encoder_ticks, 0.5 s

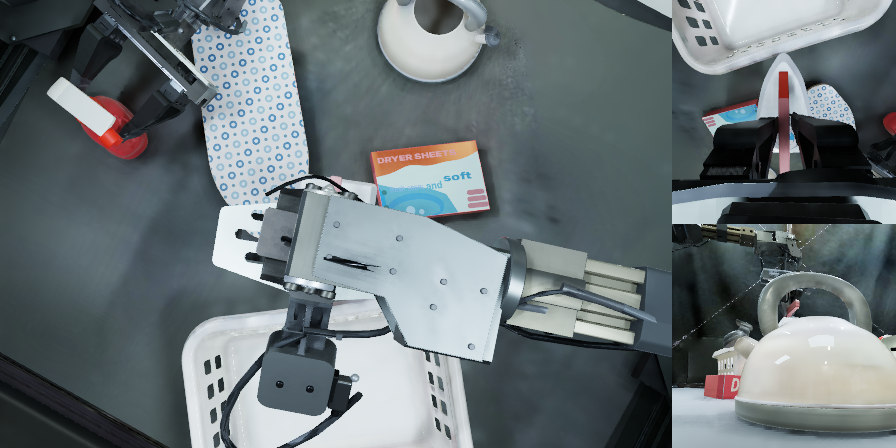R joints 19 27 48 -55 93 169, 123 -277 77, 96 -27 -9, 27 96 0, 60. L joints 17 27 -31 0 94 -94, 134 8 202, 0 0 -100, 35 -94 0, 10. Camera 149 23 759, -6 -3 -100, -48 88 0
2260,2358,2597,1419,3109,3969,60,2247,2353,1696,2044,3119,978,10

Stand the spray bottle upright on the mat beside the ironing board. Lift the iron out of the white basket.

2364,2341,2481,1488,3188,3872,61,2247,2353,1696,2044,3119,978,0
